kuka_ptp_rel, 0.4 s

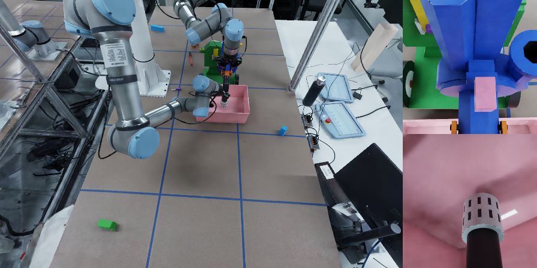R joints 37 -78 95 -25 99 -154, 513 -213 134, 46 55 -70, -76 65 1, 37. L joints -32 -186 -41 -64 -103 210, 514 -147 261, 0 35 -94, 100 -1 0, 28. Camera 420 -1132 1012, -3 57 -82, 100 5 0

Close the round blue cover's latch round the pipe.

R: GRIP(0.0)
L: PTP_REL {A1 0.18, A2 -0.67, A3 1.44, A4 -0.51, A5 0.30, A6 -0.05}
L: GRIP(28.6)
